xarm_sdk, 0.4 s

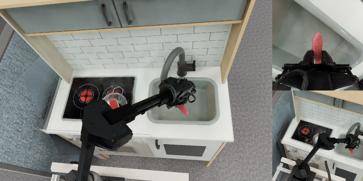R 307 -235 91, 13 11 -99, -61 79 1, 17. Camera 8 -251 764, 44 22 -87, 13 -97 -19
arm.set_servo_cartesian([307.1, -235.3, 90.8, 179.6, 9.5, -142.5])
arm.set_gripper_position(262)

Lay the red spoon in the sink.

arm.set_servo_cartesian([311.4, -243.9, 44.9, 178.3, 10.4, -143.5])
arm.set_gripper_position(0)
